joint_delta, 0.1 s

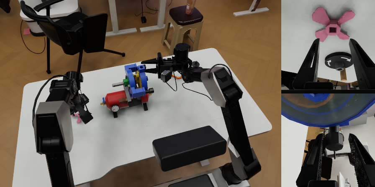R joints 13 137 -93 -34 59 -84, 510 -67 173, 27 96 -7, 26 -1 97, 37. L joints -10 131 -111 60 7 142, 427 273 60, 16 7 -99, -47 88 -1, 42. Camera -51 109 805, 55 -16 -82, -27 -96 0

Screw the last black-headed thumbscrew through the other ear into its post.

R498501499506500501501 L500500500500500500501
